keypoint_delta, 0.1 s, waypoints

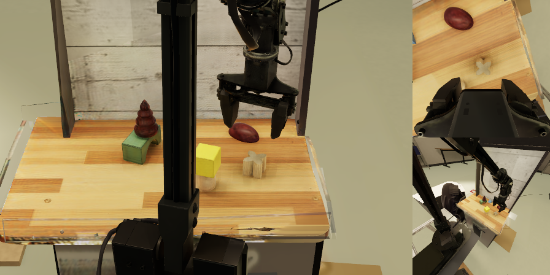R 59 438 653, -2 100 0, 93 2 -37, 51. Camera 522, 0 58 82, 100 0 0

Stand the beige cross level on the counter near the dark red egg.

R500497498499501504507499499
